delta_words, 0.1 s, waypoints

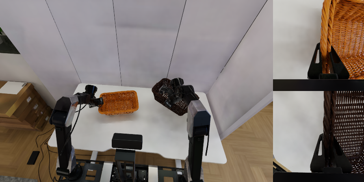R 218 738 544, -20 91 38, 66 -16 73, 15. L -264 834 595, 23 86 44, 94 -32 12, 15. Camera 937, 1 75 66, 100 -1 0

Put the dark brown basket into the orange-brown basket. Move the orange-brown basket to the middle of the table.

R left 32 up 14 near 8 ccw 3 close 15 L right 66 down 2 near 9 cw 3 close 15
